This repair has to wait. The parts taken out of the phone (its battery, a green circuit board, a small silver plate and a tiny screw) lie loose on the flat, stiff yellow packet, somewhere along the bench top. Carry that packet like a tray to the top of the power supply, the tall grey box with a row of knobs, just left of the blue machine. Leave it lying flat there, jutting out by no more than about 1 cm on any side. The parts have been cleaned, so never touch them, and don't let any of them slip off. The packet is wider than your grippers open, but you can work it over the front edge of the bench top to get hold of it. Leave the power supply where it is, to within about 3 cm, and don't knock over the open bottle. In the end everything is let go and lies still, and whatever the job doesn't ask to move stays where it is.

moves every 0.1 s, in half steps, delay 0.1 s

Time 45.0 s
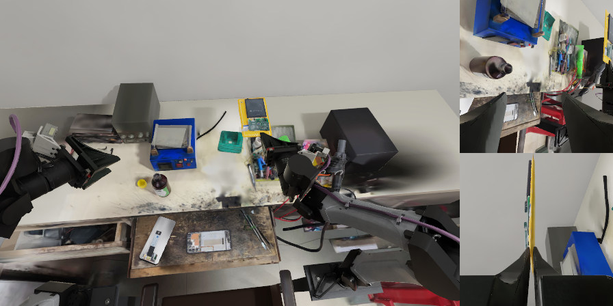C558 R529641359487505599505600496003 L426635327540547578561422515061

R437460509507504517498 L544512504501484468500
R435462509507504517498 L542514506499482466493
R433462508507504517498 L543512510503480464493
R437462507507504517498 L539514509501482468500
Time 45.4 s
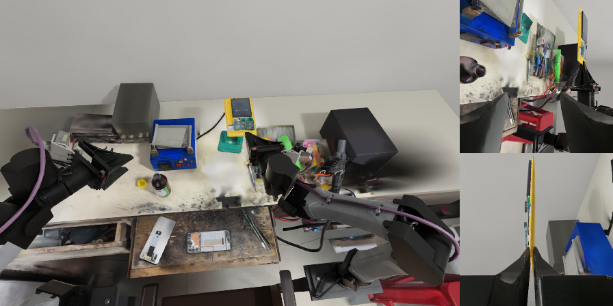C558 R517641359486505599505600496003 L435636328544536582547413513056

R433464506507502515498 L537516509501482468500
R429466508507504515498 L541514514503480466500
R433466506505502514498 L537520513501482470500
R431468504505502514498 L540530523497480468492
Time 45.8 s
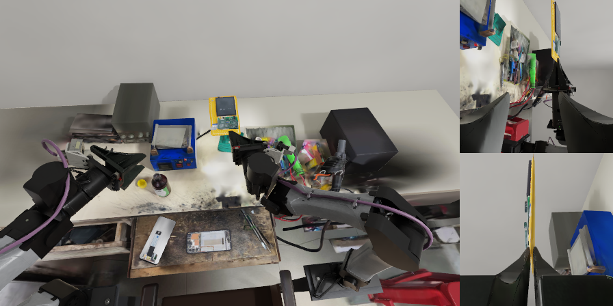C558 R504641360484504599504600497003 L445635329546522586530405508054

R429468506505502514498 L547530532501480466492
R437470507505502514498 L540532527498482472495
R443476505503502512498 L533536535496484478500
R451474506503504512498 L527526542498484480500
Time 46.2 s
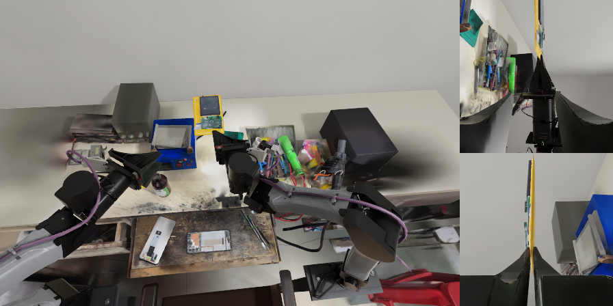C558 R492641360482503598503600498003 L454637333544510589514401505046

R455470506503504514498 L529524543499488484500
R468472503503504514498 L518518530497490488500
R476472504503504514498 L512504527501492490500
R481474506503504512498 L510490527505494490500
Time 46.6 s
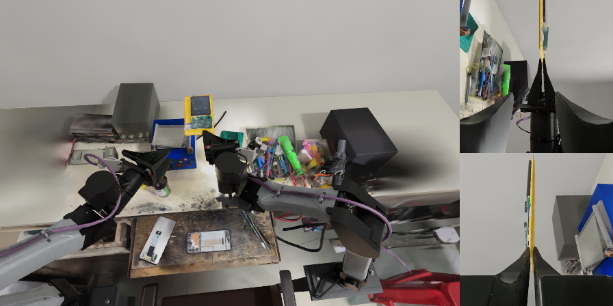C558 R485641360482503598503600498003 L459642339540508591507400505046

R481474506503502512498 L512490529503496492500
R482474504503502512498 L514486527503496494500
R482474502501502512498 L512478523505496492500
R484474503501502512498 L510478521507496493500
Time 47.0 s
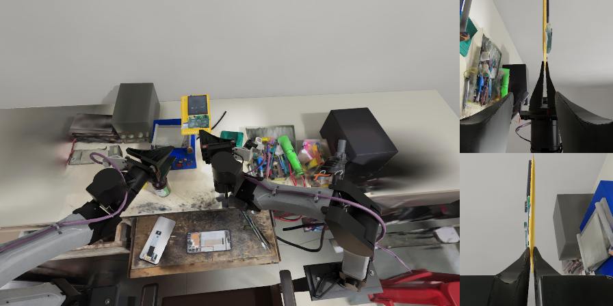C558 R483641360482503598503600498003 L460643342539507592505400505046

R484472503503502514498 L510482521504498494500
R486474505503502514498 L510484521504498496500
R486476503503502512498 L508482519504498496500
R490474503503502512498 L505480514504498496500
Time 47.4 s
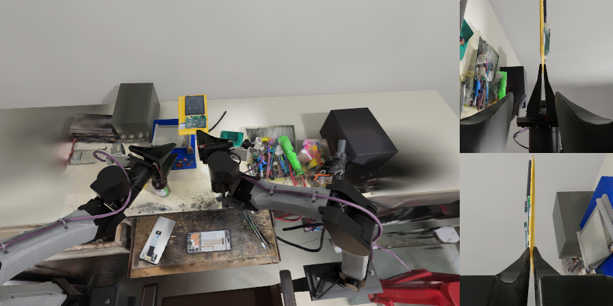C558 R481641360482503598503600497003 L461643344539506592504400504046

R492472503503502512498 L503480510504498494500
R496472504503504512498 L503480510504498494500
R496474504503504512498 L501484510
R496474504503504512498 L501486508
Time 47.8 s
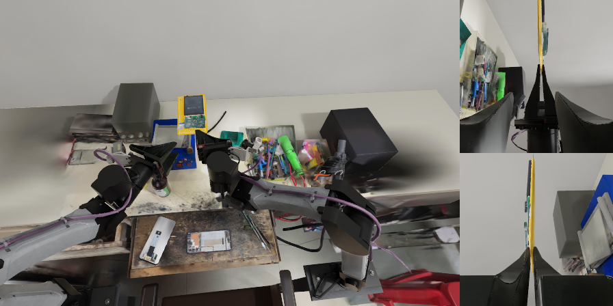C558 R480641360482503598503600498003 L462642345539505592504400504046

R496476504503502512498 L501484508
R496474504503502512498 L503484508
R496474504503502512498 L501484508
R496474504503502512498 L501484508
R496474504503502512498 L501484508
R496474504503502512498 L501484508
R498476502503502512498 L501484508
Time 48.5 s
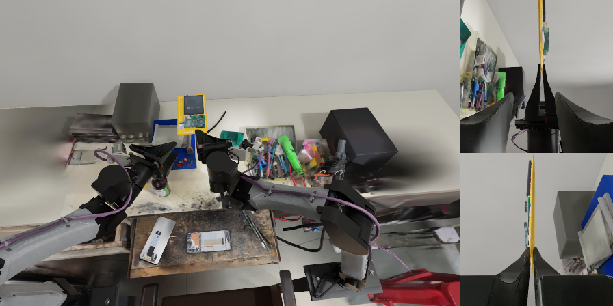C558 R480640360482502598502600498003 L462642345539505592504400503046

R498484502501502508498 L501486506
R500494500 L502492504
L500496502
hold
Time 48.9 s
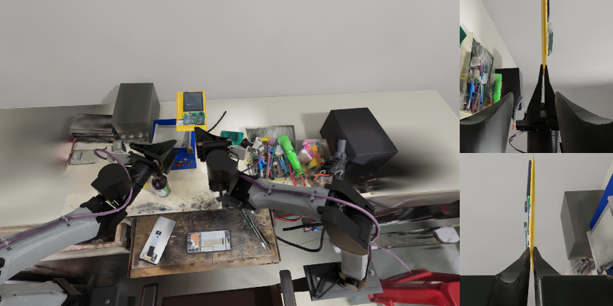C558 R480638361483501598498600499003 L462641346538503592502400502046

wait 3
L503494508
L505490512
L510486527
L511486535
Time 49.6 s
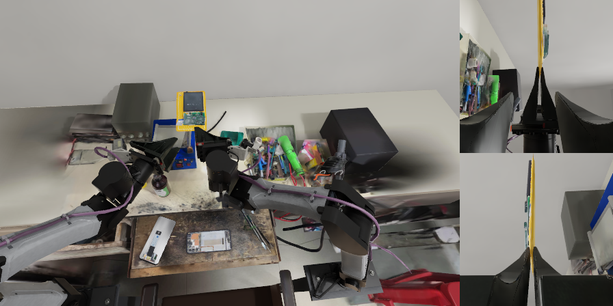C558 R480638360483501599497600499003 L463639347538502592501400501046

L510496527
L506502527498502502491
L504506528496500504491
L504506528496502504495
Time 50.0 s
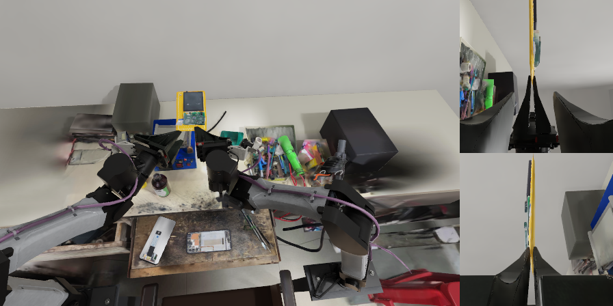C558 R480638360483501599497600499003 L465637352538501593501400501040

L504506522498502502495
L504506520
L504510518
L502506518
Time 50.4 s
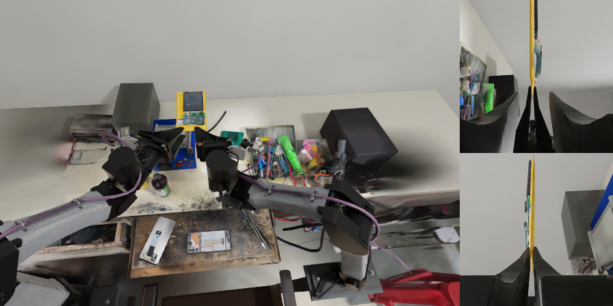C558 R480638360483501599497600499003 L466637356537502593501400501033

L501504514
L501504512
L501506512
L501508510
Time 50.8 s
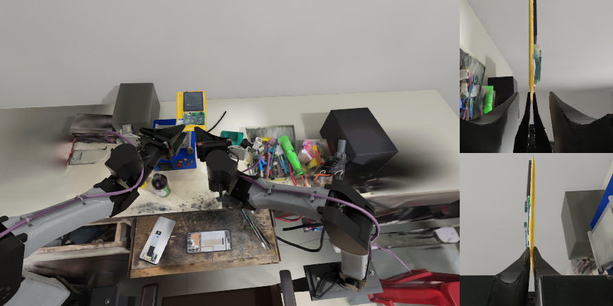C558 R480638360483501599497600499003 L467637358537502593501400501033

L499508506
L498508504
L498506504
L498506504
L498506504
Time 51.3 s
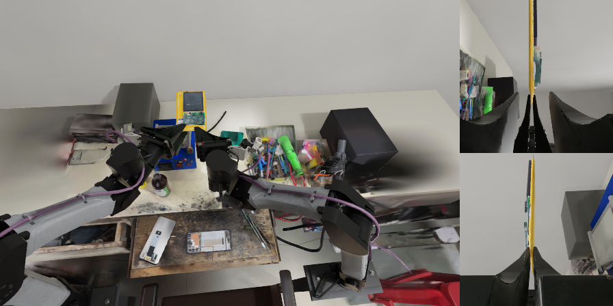C558 R480638360483501599497600499003 L467636359537501593501400501033

L498508502
L498510502
L498508502
L498508502
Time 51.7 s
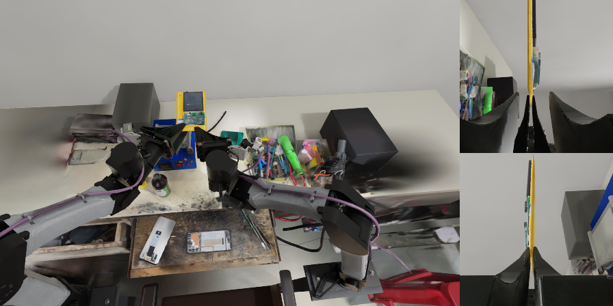C558 R480638360483501599497600499003 L467636359537501593501400501033

L498508502
L498508502
L498508502
L500506502
L500504500
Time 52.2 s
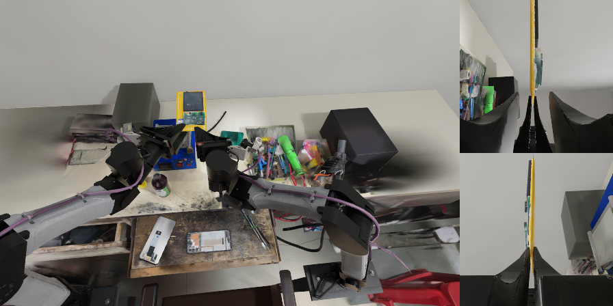C558 R480638360483501599497600499003 L467637359538502593502400502033

hold
hold
hold
L500500500500500500488
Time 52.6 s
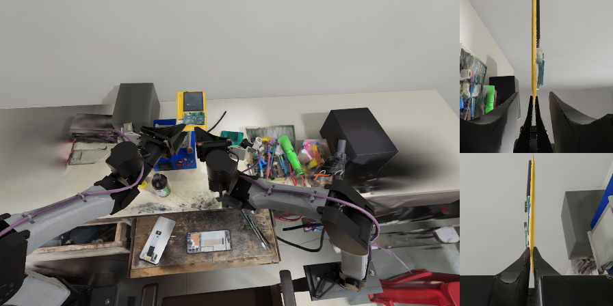C558 R480638360483501599497600499003 L467637359538503592502400502033

L500500500500500500488
L500500500500500500493
hold
hold
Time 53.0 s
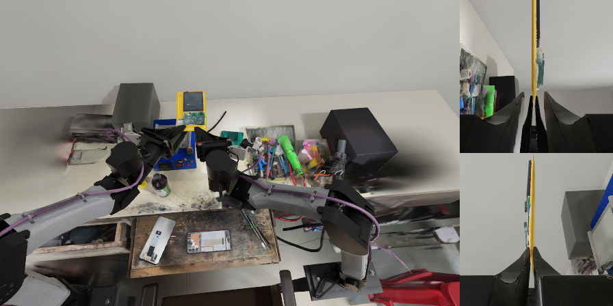C558 R480638360483501599497600499003 L467637359538503592502400502021

hold
L500502500500500500489
L500500500500500500489
L500502500500500500494
hold
